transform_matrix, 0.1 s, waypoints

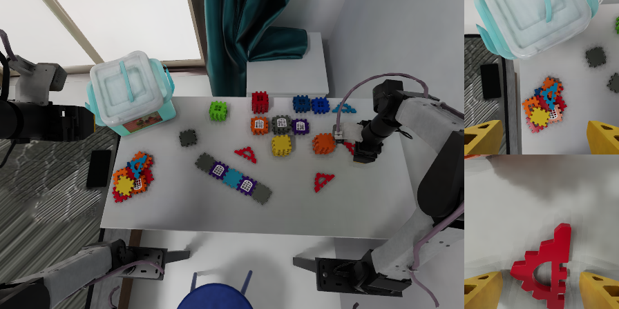R 365 -354 16, -1 0 -100, 98 -18 -1, 56. L 271 347 309, 47 -1 -88, -2 -100 0, 60. Camera 54 -5 719, 36 6 -93, 6 -100 -4
right matrix: 0.175 0.985 -0.007 0.365 0.985 -0.175 -0.001 -0.354 -0.002 -0.007 -1.000 0.016; gripper: 0.056
left matrix: 0.880 -0.020 0.474 0.271 -0.020 -1.000 -0.006 0.347 0.474 -0.004 -0.881 0.309; gripper: 0.060

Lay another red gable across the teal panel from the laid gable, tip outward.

right matrix: 0.175 0.985 -0.007 0.365 0.985 -0.175 0.001 -0.352 0.000 -0.007 -1.000 0.015
left matrix: 0.882 -0.028 0.471 0.272 -0.027 -1.000 -0.008 0.346 0.471 -0.005 -0.882 0.308
